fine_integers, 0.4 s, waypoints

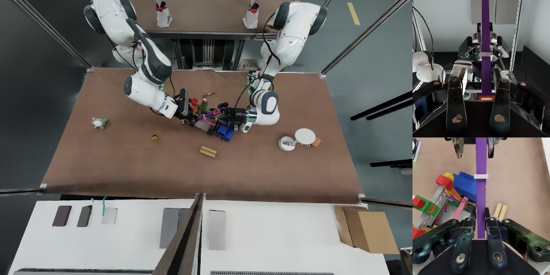R 553 -41 396, 0 64 -76, 100 1 0, 14. L 544 50 445, 0 -100 9, 100 0 0, 38. Camera 877 25 1053, -31 0 -95, -2 100 0
55274,-4104,39636,-18061,-18248,-6630,1365,54427,4971,44542,11392,11380,-12468,3762

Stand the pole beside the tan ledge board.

55294,-4105,39579,-18108,-18289,-6641,4,55153,4024,44669,11480,11311,-12440,3765
